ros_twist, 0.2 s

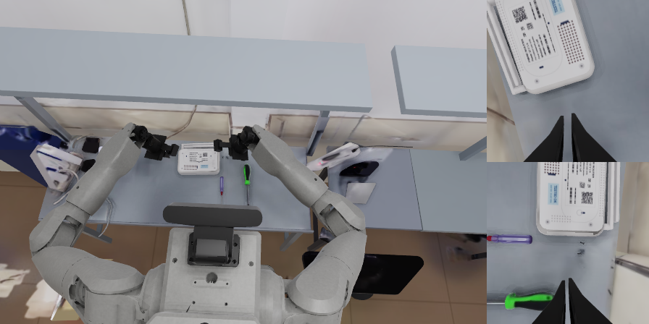R 560 6 130, 3 38 -93, 99 12 9, 4. L 545 273 115, 1 -36 -93, -97 23 -10, 8. Camera 13 -48 1372, 38 0 -92, 5 -100 2

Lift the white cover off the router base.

right_twist: {linear: {x: 0.027, y: 0.063, z: -0.085}, angular: {x: -0.27, y: 0.16, z: 0.48}}
right_gripper: {position: 0.000}
left_twist: {linear: {x: 0.039, y: 0.007, z: -0.058}, angular: {x: 0.43, y: 0.31, z: -0.82}}
left_gripper: {position: 0.007}
